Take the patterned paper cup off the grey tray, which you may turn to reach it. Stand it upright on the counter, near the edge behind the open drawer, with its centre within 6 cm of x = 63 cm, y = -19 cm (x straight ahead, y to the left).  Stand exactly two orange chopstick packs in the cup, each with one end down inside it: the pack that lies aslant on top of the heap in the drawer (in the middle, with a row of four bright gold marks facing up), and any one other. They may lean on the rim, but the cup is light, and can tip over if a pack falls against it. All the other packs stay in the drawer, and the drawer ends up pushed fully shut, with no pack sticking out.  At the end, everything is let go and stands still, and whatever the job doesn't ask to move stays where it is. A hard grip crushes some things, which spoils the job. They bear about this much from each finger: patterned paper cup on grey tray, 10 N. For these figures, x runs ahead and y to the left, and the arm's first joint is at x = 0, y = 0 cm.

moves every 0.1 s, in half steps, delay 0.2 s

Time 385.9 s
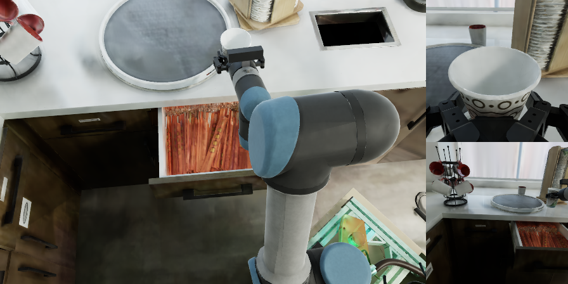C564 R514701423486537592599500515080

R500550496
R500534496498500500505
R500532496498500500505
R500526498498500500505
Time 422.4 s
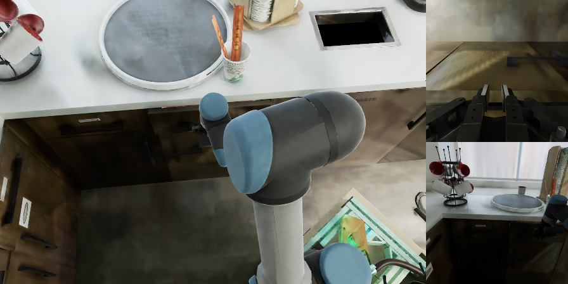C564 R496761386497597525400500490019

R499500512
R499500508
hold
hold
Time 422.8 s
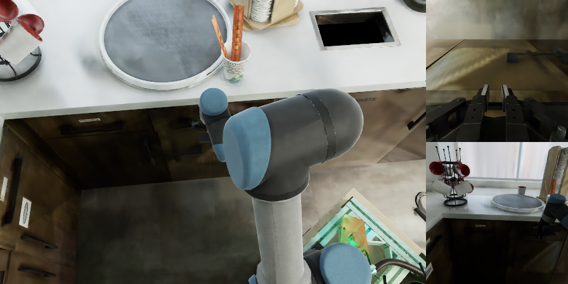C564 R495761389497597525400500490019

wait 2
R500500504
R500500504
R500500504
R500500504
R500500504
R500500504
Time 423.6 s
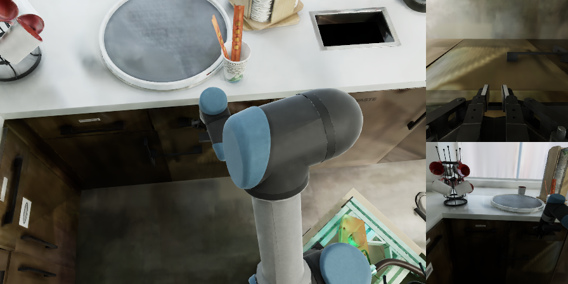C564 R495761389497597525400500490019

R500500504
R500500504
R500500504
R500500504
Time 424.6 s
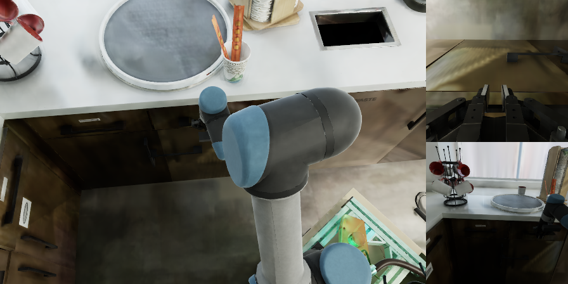C564 R495762390497597524400500490019

hold
R501496490
R502494476
R505478448500500500540
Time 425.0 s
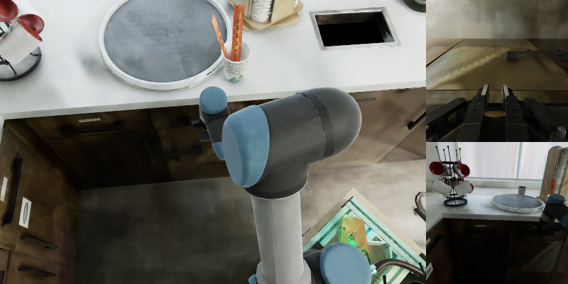C564 R495762390497597525400500490019

R505464430500500500540
R507440414500500500540
R507430410500500500540
R508436424500500500540
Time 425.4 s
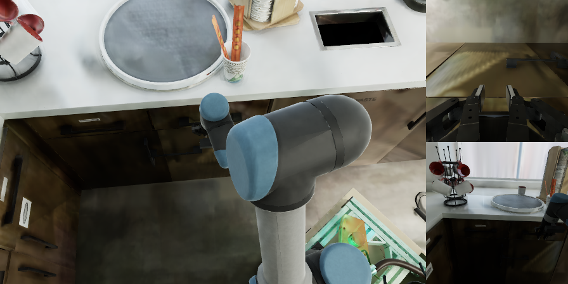C564 R496758381497597524400500490037

R504452442500500500531
R501476470500500500519
R500490484500500500508
R501500494
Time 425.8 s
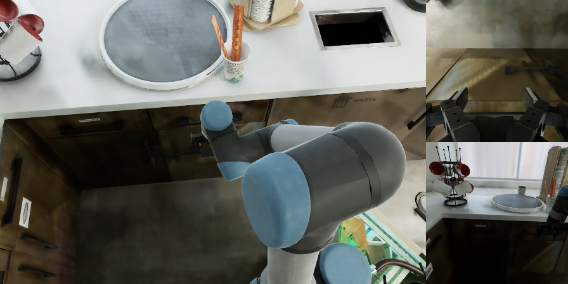C564 R497747368497597525400499490085

R501502494
R500502496
R500502496
hold
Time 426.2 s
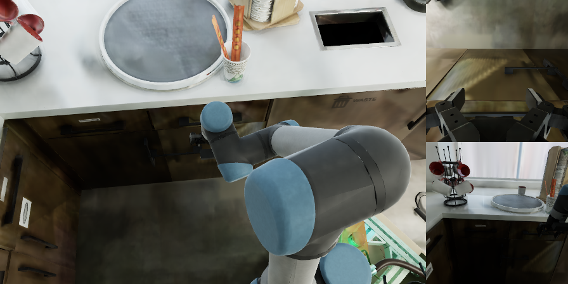C564 R497747368497597525400499490085

hold
hold
hold
hold
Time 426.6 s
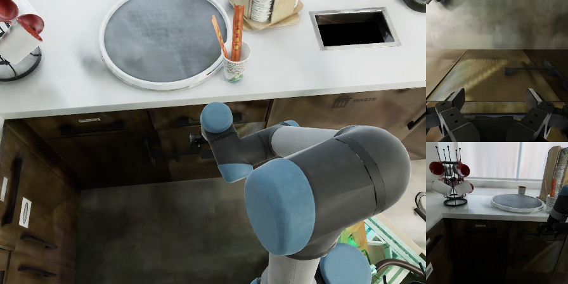C564 R497747368497597524400499490085

hold
hold
hold
hold
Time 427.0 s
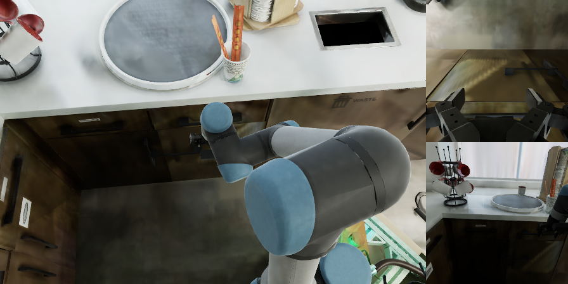C564 R497747368497597524400499490085

done
